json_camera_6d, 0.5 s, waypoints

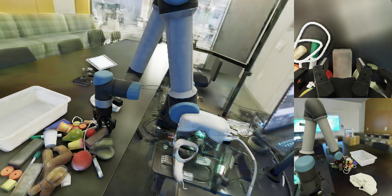R -218 155 727, -14 84 53, 82 40 -41, 58. Camera 592, 15 -84 -53
{"arm": {"position": [-0.218, 0.155, 0.727], "rotation": [0.549, -0.376, 0.747, 0.824, 0.396, -0.406], "gripper": 0.058}}

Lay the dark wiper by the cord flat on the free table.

{"arm": {"position": [-0.221, 0.172, 0.739], "rotation": [0.550, -0.376, 0.746, 0.823, 0.396, -0.408], "gripper": 0.018}}
